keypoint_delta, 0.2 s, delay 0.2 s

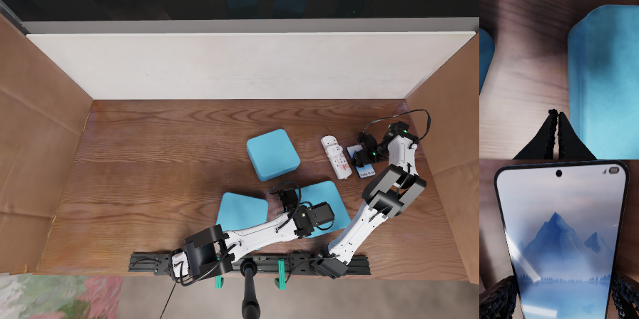R 539 884 352, -4 100 9, 97 1 24, 75. L 184 802 102, 14 96 24, 96 -19 20, 0. Camera 898, -1 93 38, 100 1 0

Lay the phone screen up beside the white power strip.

R504502505540501517460499498 L505498500503498502503498502
